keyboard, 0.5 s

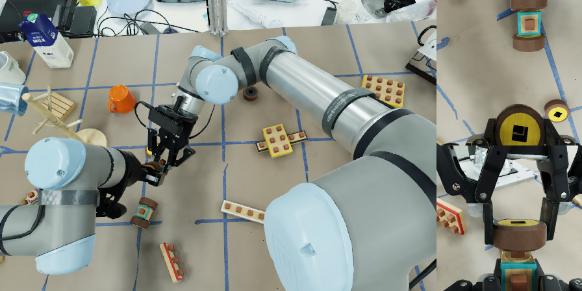R -189 687 252, -45 56 -69, -85 -4 52, 32. L -202 652 231, 18 94 28, -92 6 38, 52. Camera 802, -5 91 42, 100 5 0

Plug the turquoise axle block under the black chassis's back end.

R> w1 x31 L> d1 f5 w2 x40
